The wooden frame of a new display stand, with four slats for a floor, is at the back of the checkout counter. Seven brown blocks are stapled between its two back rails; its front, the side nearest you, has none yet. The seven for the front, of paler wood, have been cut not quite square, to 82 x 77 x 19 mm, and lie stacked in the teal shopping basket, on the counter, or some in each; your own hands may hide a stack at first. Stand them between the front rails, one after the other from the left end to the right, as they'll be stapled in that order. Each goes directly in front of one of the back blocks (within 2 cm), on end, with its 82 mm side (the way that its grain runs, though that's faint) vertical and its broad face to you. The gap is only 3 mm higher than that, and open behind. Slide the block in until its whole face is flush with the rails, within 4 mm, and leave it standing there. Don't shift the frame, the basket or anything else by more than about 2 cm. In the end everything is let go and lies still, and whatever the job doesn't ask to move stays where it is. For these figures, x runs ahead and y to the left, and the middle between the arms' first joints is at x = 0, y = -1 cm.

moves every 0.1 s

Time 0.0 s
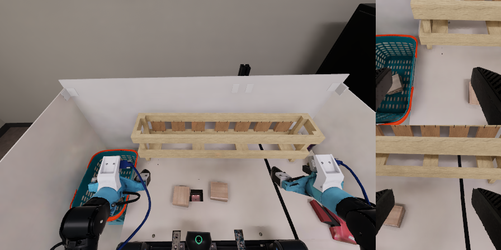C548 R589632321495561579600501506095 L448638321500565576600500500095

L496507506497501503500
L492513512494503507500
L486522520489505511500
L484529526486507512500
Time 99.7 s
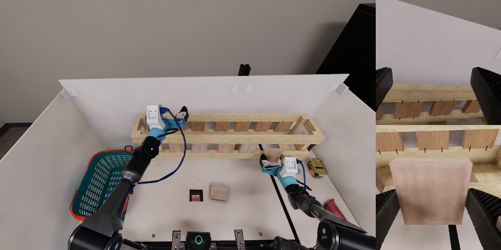C548 R608681365503531595600500497077 L484620388529509595593473474094

R500488510504499500490
R500489507504499500490
R500490504504499500490
R500491503504500500490
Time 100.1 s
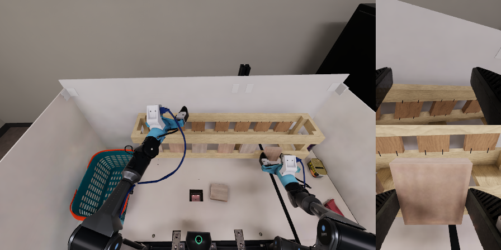C548 R608681366503531595600500497077 L484620388529509595593473474094

R499490503504500500490
R499489503504500500490
R500490503504500500490
R501492502503500500490
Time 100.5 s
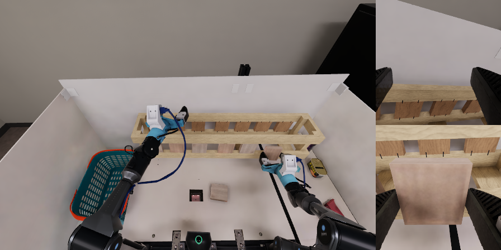C548 R607680367502529596600501498077 L484620388529509595593473474094

R501494501
R501497501
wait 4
R500499500500500499490
R501498501500499498490
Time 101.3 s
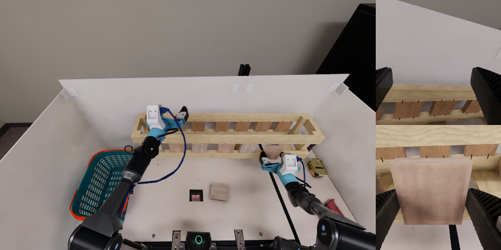C548 R608679367502527596600501498077 L484620388529509595593473474094

R501495502501499497490
R501493503502499497490
R500495502
R500494501
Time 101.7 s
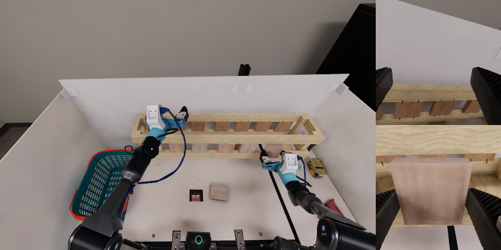C548 R608677368502526597600499498077 L484620388529509595593473474094

R500493502502500498490
R500494501
R500497502
R500496503
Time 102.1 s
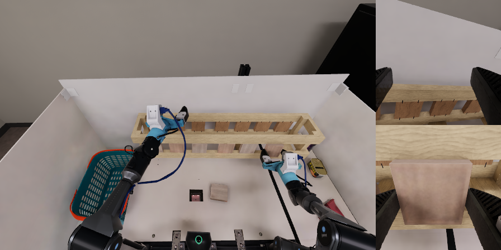C548 R608676368502525597600498498077 L484620388529509595593473474094

R500497505
R501497506501499499490
R501497507
R500497508
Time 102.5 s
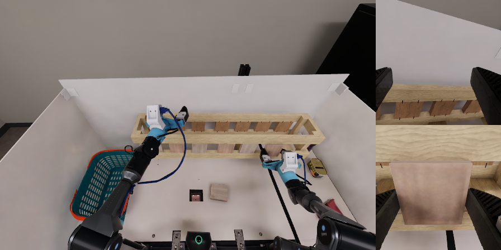C548 R608676369502525597600498498077 L484620388529509595593473474094

R499498509504499500490
R499500509506499500490
R500500508509499499490
R500501507511499499490
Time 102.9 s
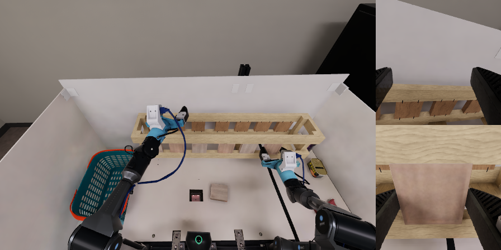C548 R608676372502519598600498499077 L484620388529509595593473474094

R499501504510499499490
R499502502508500500490
R499502500504500500490
R499502499
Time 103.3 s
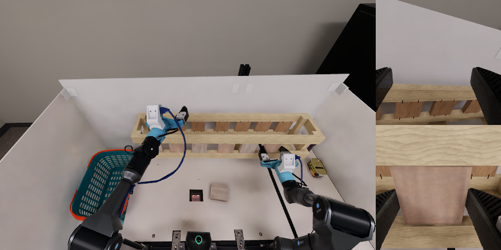C548 R608676374501511599600497499077 L484620388529509595593473474094

R500503498
R500503498
R499503498
R499502499
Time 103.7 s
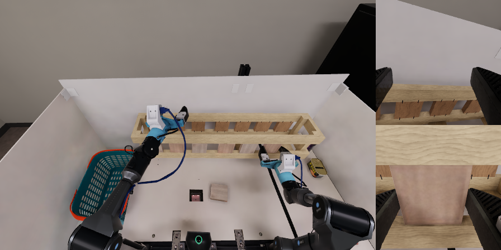C548 R608676374501510599600498499077 L484620388529509595593473474094

R499502499
R500502499
R499502499
R500502500
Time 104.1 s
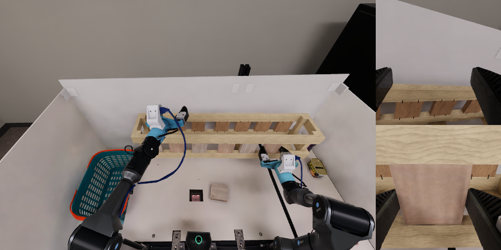C548 R608676373501510599600498499077 L484620388529509595593473474094

R500502500
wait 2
R499502500
hold
R500501500500500500514
R500501500500500500511
R500500500500500499509
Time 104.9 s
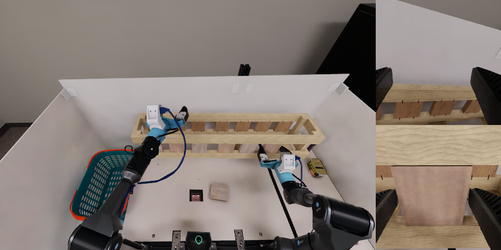C548 R608676373501510600600498499087 L484620388529509595593473474094

hold
R500501490
R500501480
R493504469496499499507
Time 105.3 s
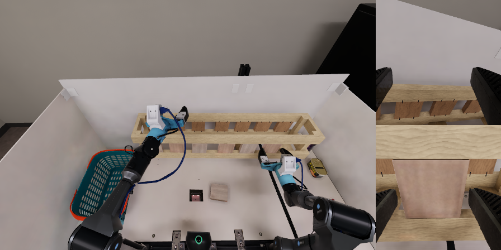C548 R608677371502511599600497498087 L484620388529509595593473474094

R487506463493497498507
R489506473494497498500
R484516483488497497500
R478522490482496494500
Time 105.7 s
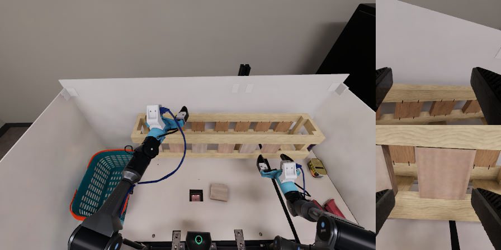C548 R603678362498518598600493503094 L484620388529509595593473474094

R473527491477495492500
R472527491476494491500
R473523492477494490500
R472519492478493490500
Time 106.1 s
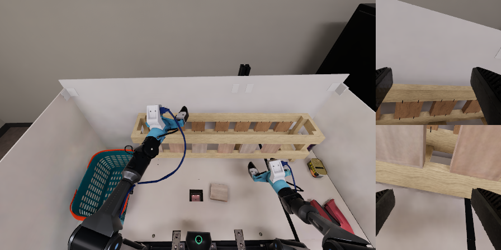C548 R592687358493543590598485515094 L484620388529509595593473474094

R471516492478492490500
R470515492479491490500
R468513492480490489500
R467512492481488489500
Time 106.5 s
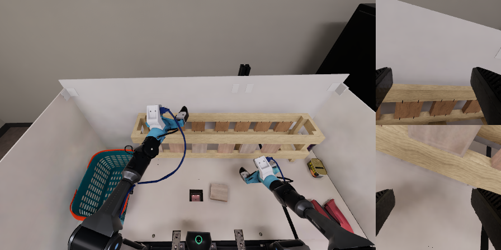C548 R581692356489563577592478531094 L484620388529509595593473474094

R466511491482487488500
R466512489482486488500
R467510486482486488500
R468509484482485488500
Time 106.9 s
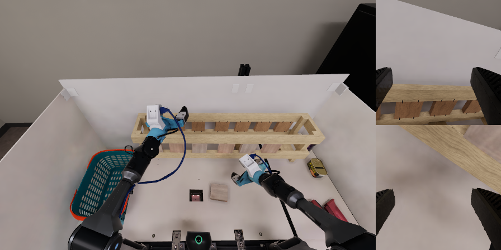C548 R569695353487577562582473551094 L484620388529509595593473474094

R469507482483485487500
R470505481484484487500
R472503480484484487500
R474502480485483487500
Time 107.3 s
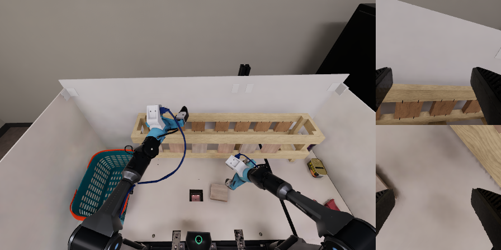C548 R558696348488588546566473570094 L484620388529509595593473474094

R475502479485482487500
R475501478486482487500
R477501477486482488500
R478500476486482488500
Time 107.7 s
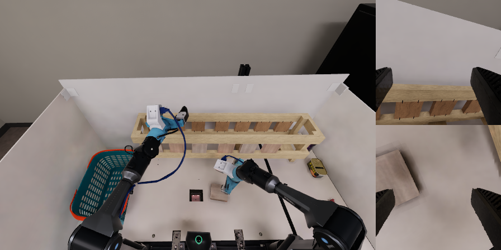C548 R549696342492595531546476585094 L484620388529509595593473474094

R479500475486481488500
R481500476487482489500
R488500482490487492500
R492503484491490492500
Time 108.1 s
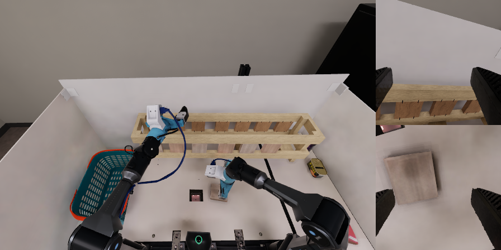C548 R542697336497598519526483595094 L484620388529509595593473474094

R493505485491491492500
R494505486491492493500
R497506489493495494500
R500506492494498495500
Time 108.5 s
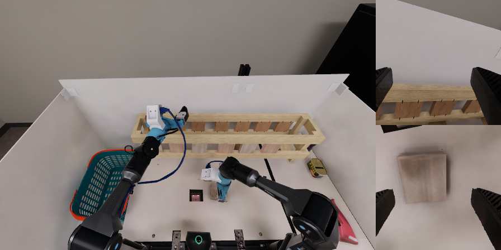C548 R540699333501599512518488598094 L484620388529509595593473474094

R502507494495499496500
R502507495495499496500
R502507495496499496500
R502506495496500496500
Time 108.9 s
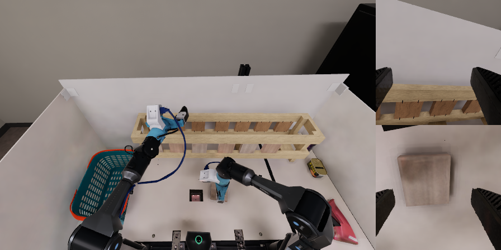C548 R539702333504600509516491598094 L484620388529509595593473474094

R502503496497500497500
R503500497498501498500
R503498497
R503497497
R503497497
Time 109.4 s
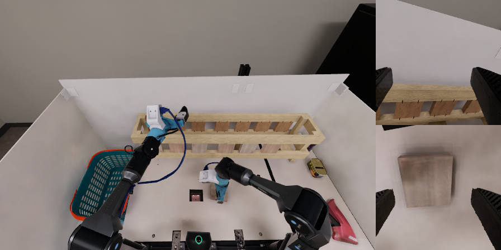C548 R539703332505600508515491598094 L484620388529509595593473474094

R503498497
R502498497
R501498498
hold
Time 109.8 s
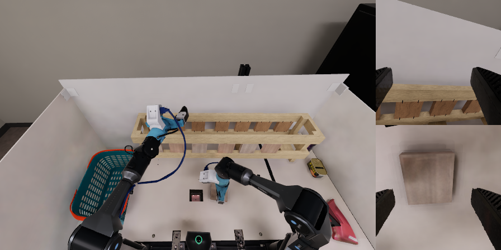C548 R540703332506600507515492599094 L484620388529509595593473474094

hold
hold
hold
R500507499498500498500
R500514498496500497500
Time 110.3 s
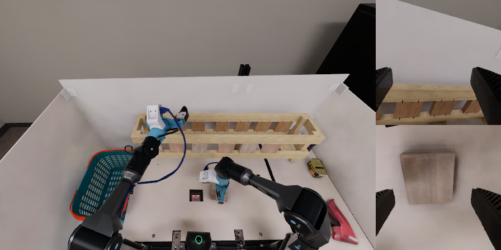C548 R539704332507600506516493599094 L484620388529509595593473474094

R500520498495500495500
R500523497495500495500
R500522498495500495500
R500520499495500496500
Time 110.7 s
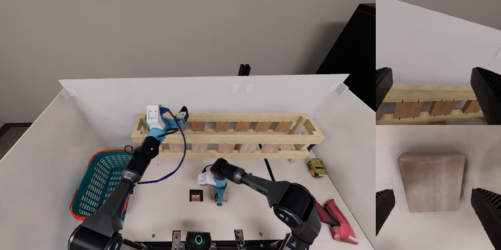C548 R540710331512599501515497599094 L484620388529509595593473474094

R500516500496500497500
R501514500497500497500
R501511500498500498500
R501509500
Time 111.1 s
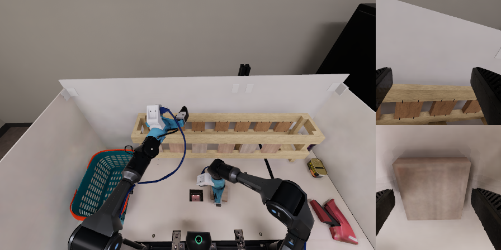C548 R540714331516599497515500599094 L484620388529509595593473474094

R501506500499500499500
R500505500
R500504501499500499460
R500504501499500499460
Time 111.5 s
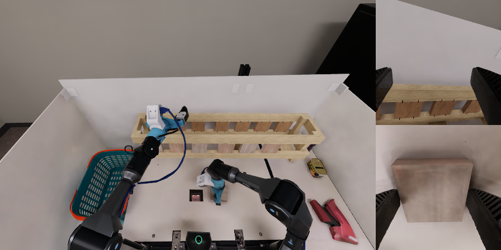C548 R540715330516599497516501599079 L484620388529509595593473474094

R500503500500500500460
R501503500500500500460
R501503500500500500460
R501503500500500500460
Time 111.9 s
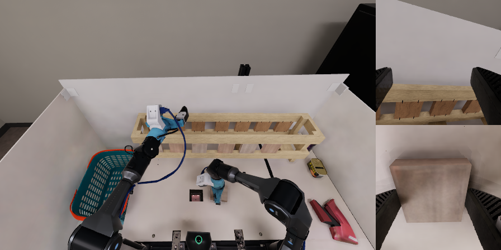C548 R539715331516599497516501599077 L484620388529509595593473474094

R502492501502501502490
R503481502505501505490
R514475508509506507490
R523473515512510508490
R533480520513515507490
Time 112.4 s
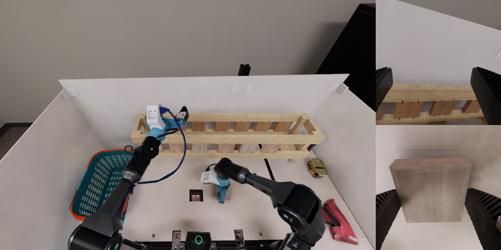C548 R544708332510599503523495597077 L484620388529509595593473474094

R539486522514517506490
R532491518511513504490
R533493517511513504490
R536494518511514504490
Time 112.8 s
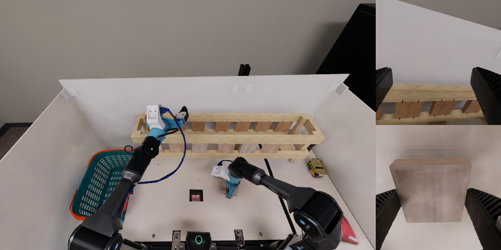C548 R555706337506599512539486591077 L484620388529509595593473474094

R532495516510513503490
R534495515511514503490
R537495515512515503490
R532495514511512503490
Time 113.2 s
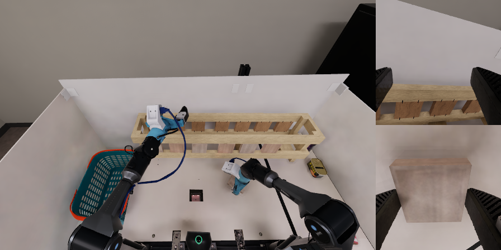C548 R566706341506598521554479581077 L484620388529509595593473474094

R534495514512513502490
R537495515513514503490
R531495513511512502490
R533494513512512502490
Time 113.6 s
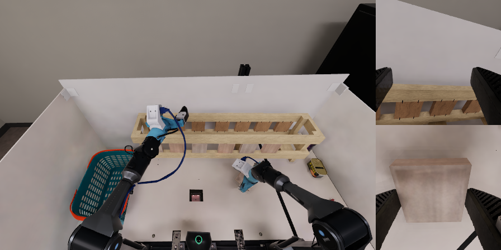C548 R577705344507595530567473570077 L484620388529509595593473474094

R537493514514514502490
R531493512512511502490
R533492513514512502490
R536491514515512502490
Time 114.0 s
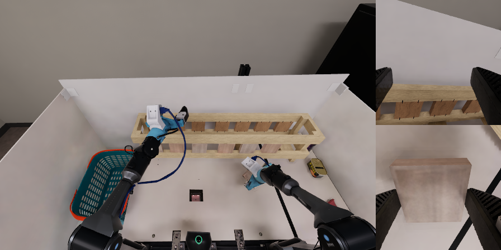C548 R586705346509592538575469558077 L484620388529509595593473474094

R530491512513510502490
R532489513514510501490
R536488514516511501490
R532489512514510501490
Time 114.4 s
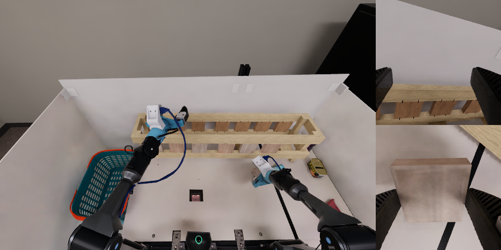C548 R599703350514586549584463540077 L484620388529509595593473474094

R533487512516509501490
R536485512517509501490
R531485511516507501490
R532483511517507502490
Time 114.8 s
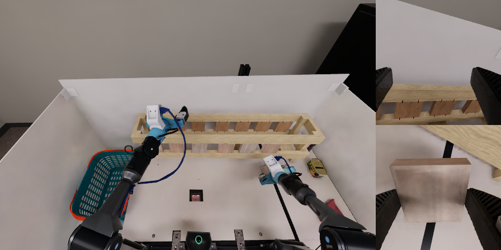C548 R609701352519579558588460526077 L484620388529509595593473474094

R534481511520507503490
R527483509516506502490
R525480509518505504490
R526476509520505506490
